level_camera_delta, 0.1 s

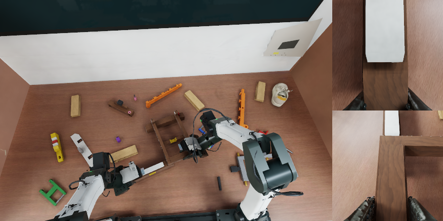R 76 791 209, -73 61 -31, -37 4 93, 28. L -156 839 111, 46 88 14, 39 -6 -92, 28. Camera 865, -1 88 48, 100 1 0

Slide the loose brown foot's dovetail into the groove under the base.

R500500500500500500472 L508497506502499501472
